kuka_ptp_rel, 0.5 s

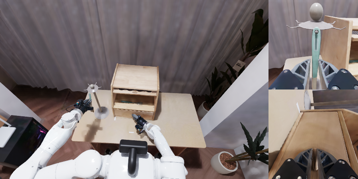R joints -83 -68 60 -86 -71 -23 1, 490 22 88, 63 75 -19, 13 14 98, 9. L joints -2 19 10 -124 -89 14 4, 461 368 332, 92 -18 -34, -18 -98 4, 12. Camera -120 -8 1198, 64 3 -77, 6 -100 2

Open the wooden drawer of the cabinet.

R: PTP_REL {A1 0.02, A2 -0.05, A3 -0.03, A4 -0.03, A5 -0.01, A6 0.05, A7 0.06}
R: GRIP(0.0)
L: PTP_REL {A1 0.47, A2 -0.22, A3 1.51, A4 -1.87, A5 0.40, A6 -3.66, A7 4.17}
L: GRIP(0.0)
